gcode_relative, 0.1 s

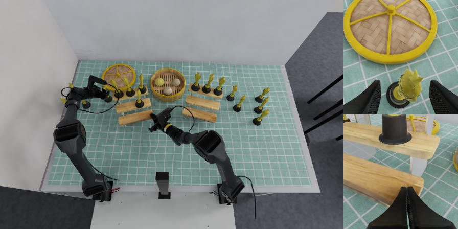R 387 81 69, 70 65 -29, 68 -73 -1, 0. L 524 374 102, 63 -27 -73, -36 -93 4, 56. Camera -89 -18 1022, 46 -1 -89, 2 -100 2

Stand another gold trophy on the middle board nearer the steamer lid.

T1 G91 G1 X-0.8 Y0.8 Z-0.2 A0.0 B0.0 C0.0 S0.2
T2 G91 G1 X0.0 Y0.0 Z0.0 A0.0 B0.2 C0.1 S42.9
